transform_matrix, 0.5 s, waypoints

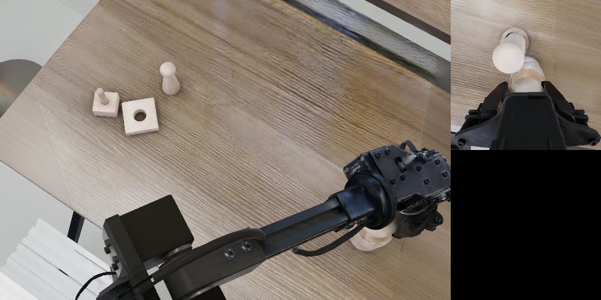R 276 -164 87, -1 0 -100, 22 -98 -1, 40. Camera 59 -96 748, 28 17 -95, 53 -85 0
matrix: 0.977 0.215 -0.011 0.276 0.215 -0.977 0.004 -0.164 -0.010 -0.006 -1.000 0.087; gripper: 0.040

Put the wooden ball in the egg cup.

matrix: 0.983 0.182 -0.007 0.276 0.182 -0.983 -0.005 -0.163 -0.008 0.003 -1.000 0.071; gripper: 0.000
